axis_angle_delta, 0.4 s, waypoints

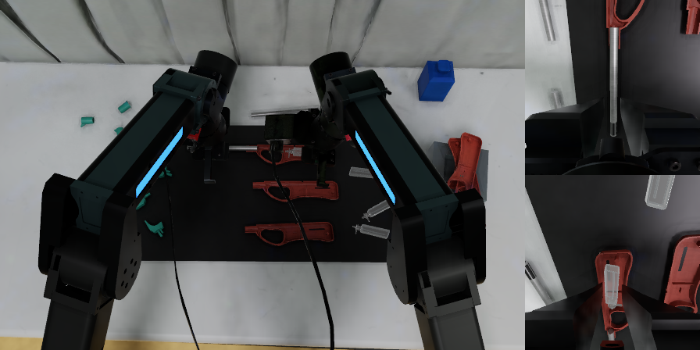R 515 -57 25, 9 24 -97, -100 3 -9, 20. L 517 109 40, 18 -3 -98, -98 -2 -18, 17. Camera 140 -6 853, 36 4 -93, 4 -100 -2

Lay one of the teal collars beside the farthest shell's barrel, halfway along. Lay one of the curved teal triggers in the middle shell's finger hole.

right position: -1.3 7.0 4.1; rotation: 0.93 0.01 -0.38 9.1; gripper: 4.2
left position: 1.3 11.9 2.3; rotation: 0.25 -0.53 0.81 5.7; gripper: 2.9
